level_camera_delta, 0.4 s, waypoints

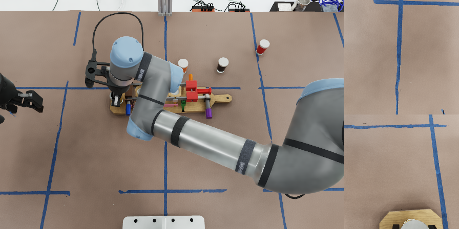R -196 751 354, -30 95 5, 4 -4 100, 40. L -432 643 256, 1 100 0, -100 1 -4, 72. Camera 813, 1 94 35, 100 -2 0

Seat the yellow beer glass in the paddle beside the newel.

R501499499501500500461 L500500500500500500499
